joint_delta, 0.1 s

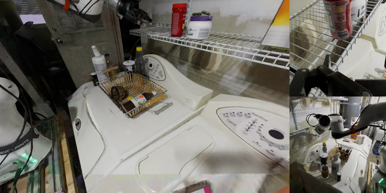R joints 54 12 -40 -99 -59 117 -76, 701 21 366, 48 -72 -49, -86 -50 -10, 88. Camera 274 -544 437, 44 66 -60, 81 -58 -4

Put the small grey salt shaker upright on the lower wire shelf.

R508521522529575431514498
